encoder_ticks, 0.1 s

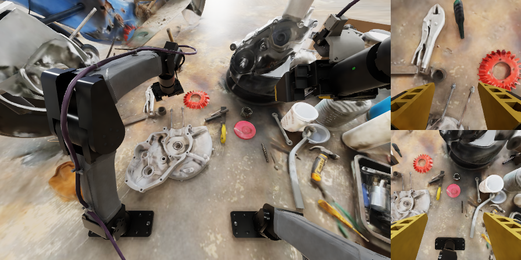R joints -12 77 98 -83 -7 -12, 278 -268 314, 48 2 -88, 3 -100 0, 93. L joints -19 127 111 -55 -16 -40, 493 112 106, 38 17 -91, 41 -91 1, 71. Camera 53 -19 531, 51 1 -86, 0 -100 -1
1912,2923,3160,1108,1972,1913,93,1836,3490,3308,1421,1863,1588,71

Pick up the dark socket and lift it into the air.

1912,2923,3160,1108,1972,1913,93,1878,3531,3377,1264,1905,1363,71
